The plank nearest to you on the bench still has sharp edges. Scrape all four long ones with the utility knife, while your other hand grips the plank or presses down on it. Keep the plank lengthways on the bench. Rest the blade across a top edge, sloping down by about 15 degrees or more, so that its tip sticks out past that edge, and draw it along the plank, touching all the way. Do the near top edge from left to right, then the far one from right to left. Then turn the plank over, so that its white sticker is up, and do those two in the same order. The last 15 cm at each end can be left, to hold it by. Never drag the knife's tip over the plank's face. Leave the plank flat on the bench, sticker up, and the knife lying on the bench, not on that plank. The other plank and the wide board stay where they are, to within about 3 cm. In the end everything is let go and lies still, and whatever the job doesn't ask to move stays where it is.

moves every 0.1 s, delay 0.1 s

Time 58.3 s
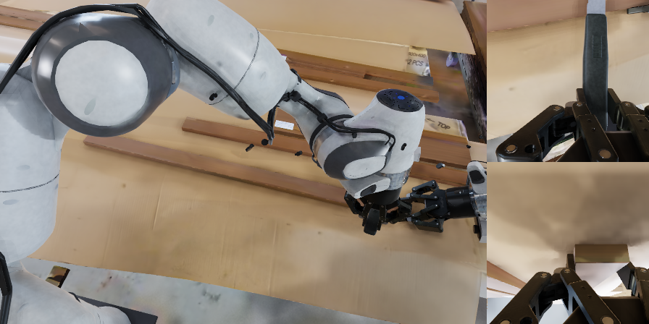C555 R604689345429567520472500404049e661575238 L576672326516597484589479459027e462553318

L474508501499497503490
L468503503499496504490
L465499504499495505490
L459495505499493505490
L456493504498492505490
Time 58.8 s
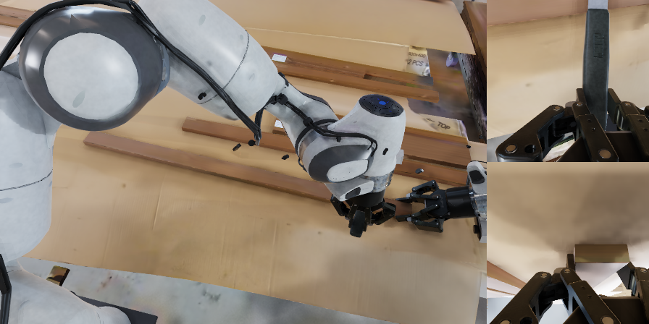C555 R604689345429567520472500404049e661575238 L567675327513598484591482463027e458551318

L454492504498491505490
L453492504498491505490
L454492505498491505490
L455492505498491505490
L456492505497491504490
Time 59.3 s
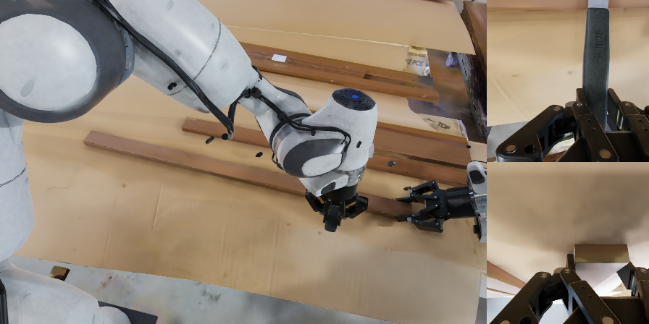C555 R604689345429567520472500404049e661575238 L551674331508599485595488472027e451544315

L457492506497491504490
L457492507497491504490
L457493507497492504490
L457493507497493504490
L457492507497494504490
